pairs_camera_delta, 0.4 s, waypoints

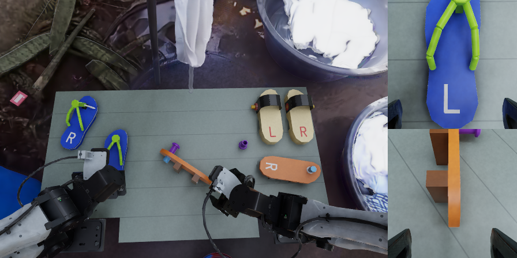R 65 161 708, -59 -13 80, 54 -80 26, 67. L -252 133 717, -4 -20 98, 100 -3 3, 88. Camera 883, 2 -31 -95

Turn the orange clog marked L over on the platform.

R: position x=-11 y=-4 z=-5 rotation rx=+0.5 ry=-1.2 rz=+1.1 grip=+1 | L: grip=+1
